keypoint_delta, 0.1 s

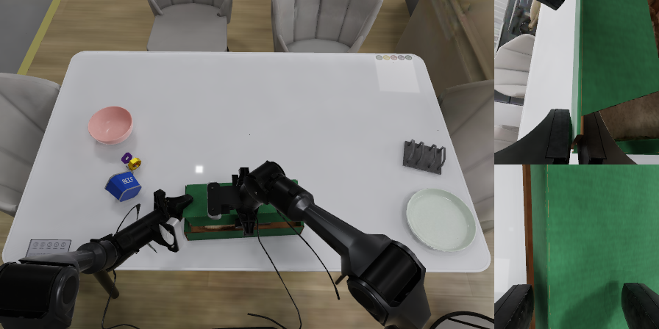R -15 781 317, -25 96 13, -7 -16 98, 59. L -144 796 338, 67 33 67, 2 89 -46, 2. Camera 896, 1 87 49, 100 -1 0

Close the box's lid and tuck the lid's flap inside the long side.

R501506508498499507500499498 L500500500500496502500504498
